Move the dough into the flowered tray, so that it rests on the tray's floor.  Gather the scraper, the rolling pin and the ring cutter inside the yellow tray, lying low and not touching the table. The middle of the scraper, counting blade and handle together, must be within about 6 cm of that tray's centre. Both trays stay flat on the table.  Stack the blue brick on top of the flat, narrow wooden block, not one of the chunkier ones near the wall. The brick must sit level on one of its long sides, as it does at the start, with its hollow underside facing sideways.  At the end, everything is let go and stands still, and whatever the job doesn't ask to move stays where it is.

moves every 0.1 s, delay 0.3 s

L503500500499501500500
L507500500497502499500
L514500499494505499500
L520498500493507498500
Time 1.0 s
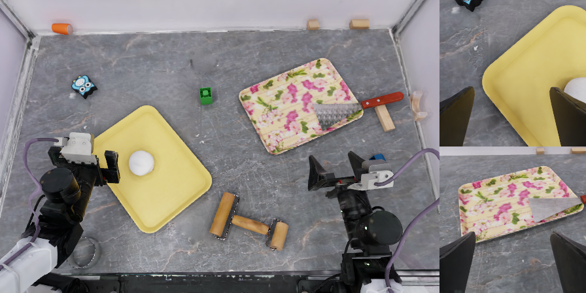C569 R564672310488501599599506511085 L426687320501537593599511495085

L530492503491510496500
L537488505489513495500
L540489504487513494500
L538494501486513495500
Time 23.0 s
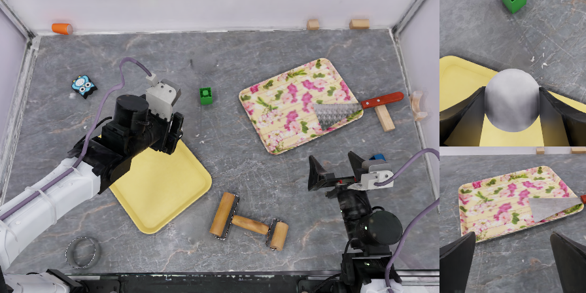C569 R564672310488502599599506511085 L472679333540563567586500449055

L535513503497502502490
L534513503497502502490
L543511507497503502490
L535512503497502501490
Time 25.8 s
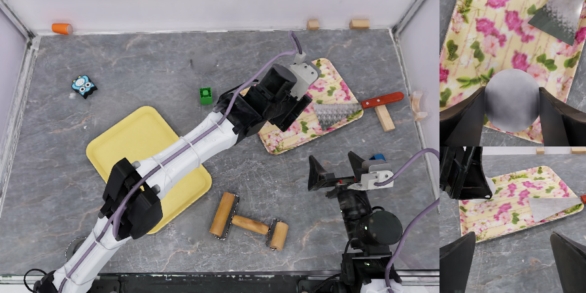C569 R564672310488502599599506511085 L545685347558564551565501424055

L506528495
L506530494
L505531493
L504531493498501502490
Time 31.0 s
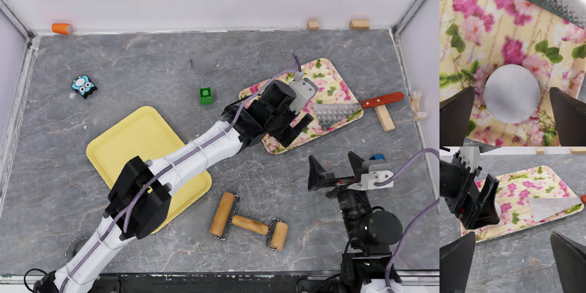C569 R564672310488502599599506511085 L544697344556568547564500423084

L455480476495489505500
L454489477494488506500
L453492476494487506500
L451490475494487506500
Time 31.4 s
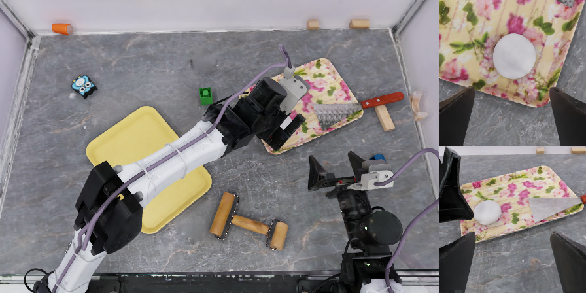C569 R564672310488502599599506511085 L536686337554570547566500425084

L451486475495487505500
L451484476495487505500
L451486476495487505500
L450489475494487505500
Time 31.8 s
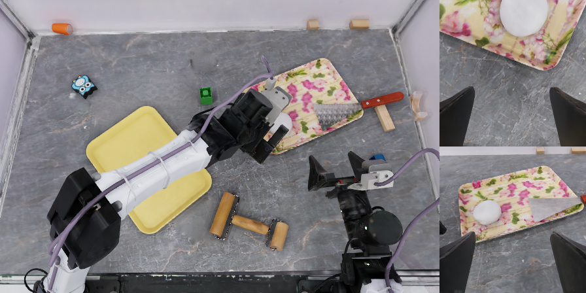C569 R564672310488502599599506511085 L523688328545577546571500430084

L449493474494487506500
L447494474493487506500
L446494475493486506500
L445494476493486506500
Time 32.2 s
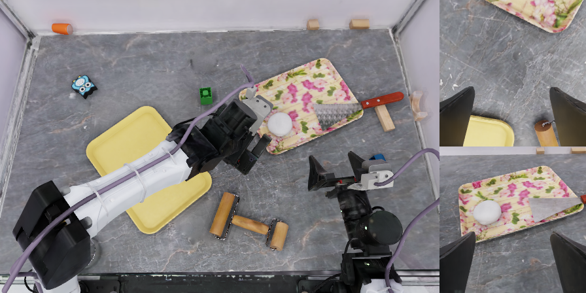C569 R564672310488502599599506511085 L512686320538581544576499435084

L445495476493486507500
L445496475493487507500
L445498474492487507500
L444499472492487508500
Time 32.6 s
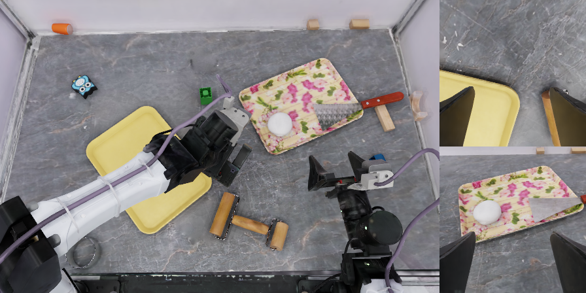C569 R564672310488502599599506511085 L499686312532585542581498441084

L444499471491486508500
L445499471491487507500
L444500470491487507500
L443501469491487507500
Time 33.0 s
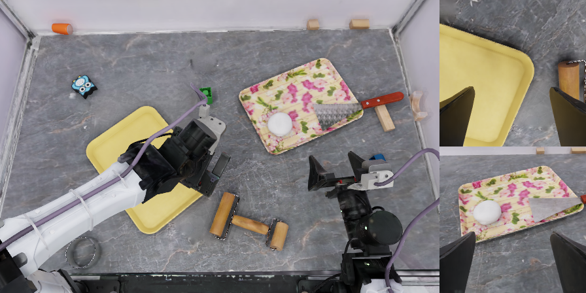C569 R564672310488502599599506511085 L487686305525589538585498448084

L445501468490488507500
L446501467489488507500
L447502466488488507500
L447503464488488507500
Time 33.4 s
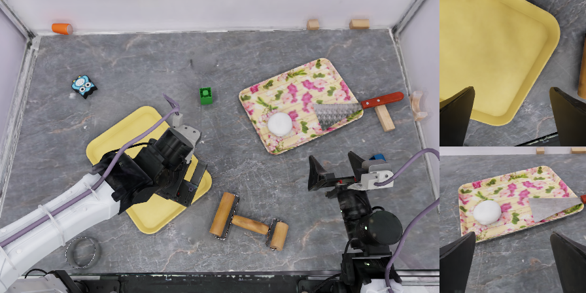C569 R564672310488502599599506511085 L474685298519592535590498456084

L447504462487489506500
L448504461487489506500
L449504461487490506500
L449504460486490506500
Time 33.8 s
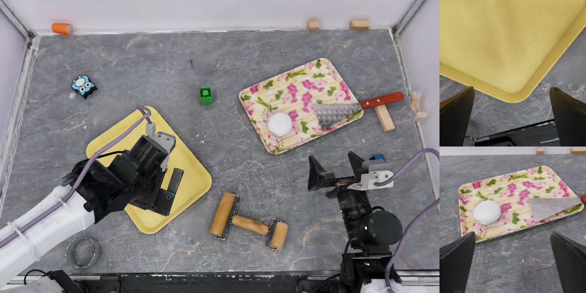C569 R564672310488502599599506511085 L462685292513594531593499464084

L449504458486491505500
L449504458485491505500
L450505457485493505500
L451506456485494505500
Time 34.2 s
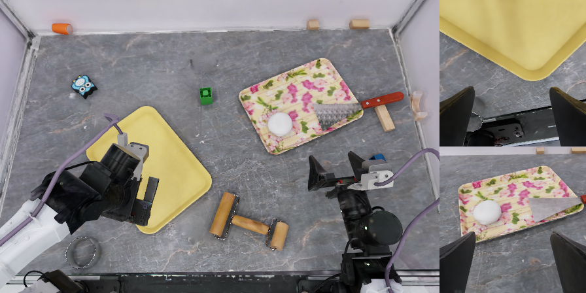C569 R564672310488502599599506511085 L448686284508597524597499475084

L454507456484495505500
L466505463486498504500
L472504466487499504500
L475505468488500503500
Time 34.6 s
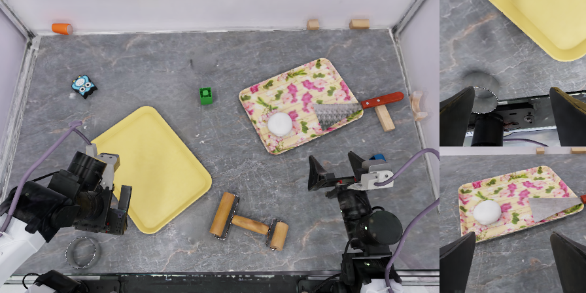C569 R564672310488502599599506511085 L435687277504598517599498485084

L475506468488499503500
L477505469489499502500
L482503472489500502500
L485503474490500501500
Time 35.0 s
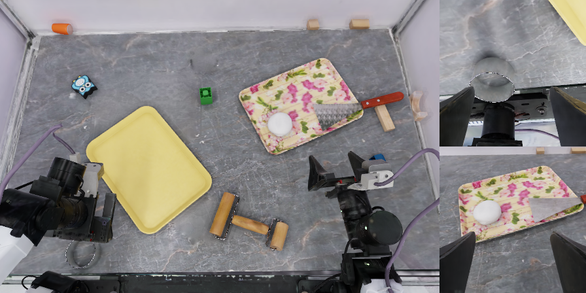C569 R564672310488502599599506511085 L427688272502599512599499489084

L487503475490500501500
L488503475490500501500
L489503475490500501500
L490503475490499501500
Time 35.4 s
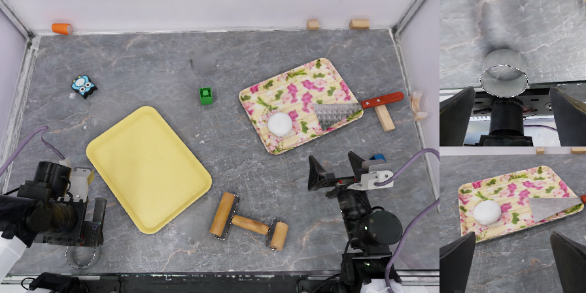C569 R564672310488502599599506511085 L422689269501600509600500491084

L492502477491500500500
L494501478492500500500
L496501480492500500500
L498501480492500500500
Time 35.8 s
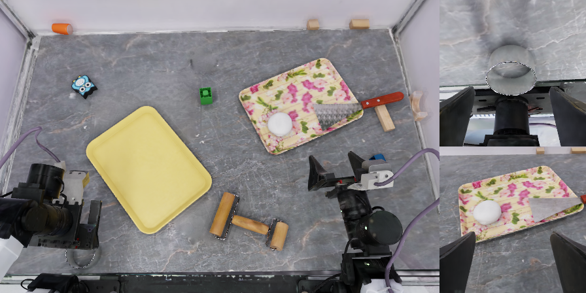C569 R564672310488502599599506511085 L420690267501600507600500493084

L498501480492500500500
L498501480492500500500
L498500481492500500500
L498500481492500500500
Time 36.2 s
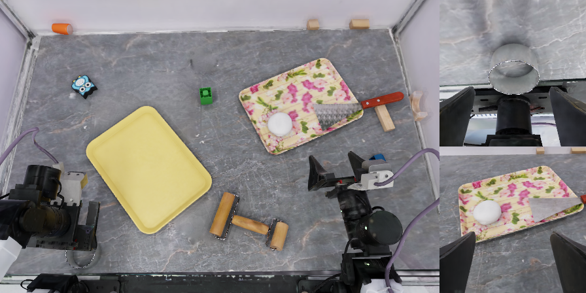C569 R564672310488502599599506511085 L419690267501600507600500492084

L498500481492499500500
L498500481492499500500
L498500481492499500500
L499500481492499500500
L499500481492499500500
L499500482493499500500
L499500485493500500500
L499500485494499500500
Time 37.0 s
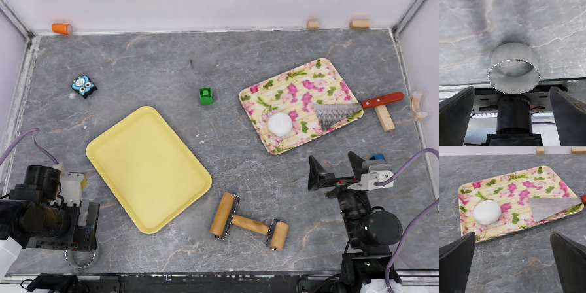C569 R564672310488502599599506511085 L419690266501600506600500492084

L499500486494500500500
L499501486494500500500
L499500486494499500500
L499500486494499500500
L499500486494499500500
L499500487494499500500
L499500487494499500500
L499501488495500500500
L499501489495500501500
L499501490496500500500
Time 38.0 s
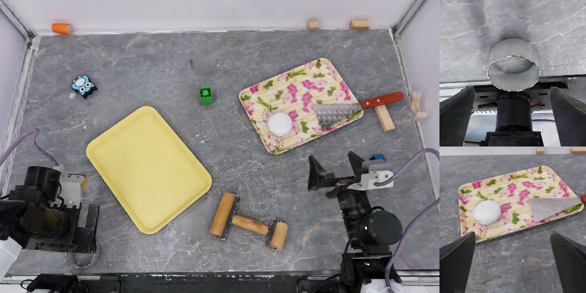C569 R564672310488502599599506511085 L419690265501600504600500492084

L499500491496500500500
L499500491496500500500
L499500491496500500500
L499500492496500501500
L499500492497500501500
L499500493497500500500
L499500494
L499500494
